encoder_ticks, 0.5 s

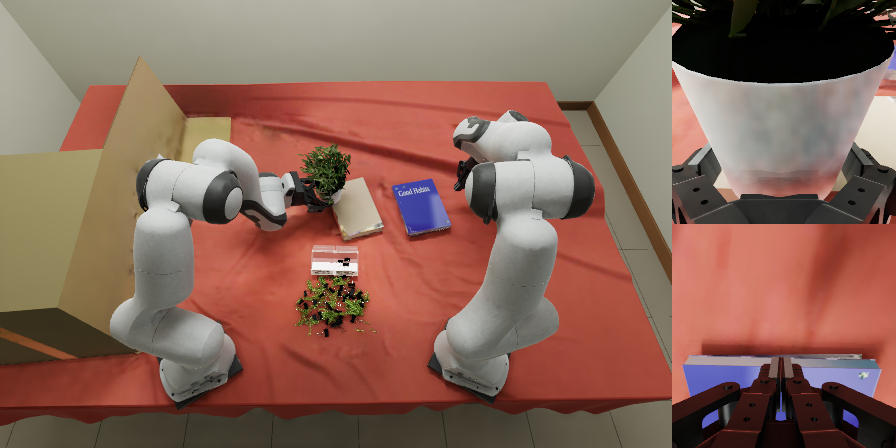R joints -43 24 -28 -118 32 129 -2, 552 -454 115, -6 25 -97, -98 -22 0, 1. L joints 41 36 -4 -120 -116 126 112, 550 20 78, 28 -89 -36, -95 -30 1, 81. Camera -186 8 1181, 48 -1 -88, -2 -100 1
1556,2320,1730,701,2409,3512,2026,1,2510,2459,2005,688,730,3481,3323,81

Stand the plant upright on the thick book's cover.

1556,2320,1730,701,2409,3512,2026,0,2447,2491,1981,753,737,3529,3301,41
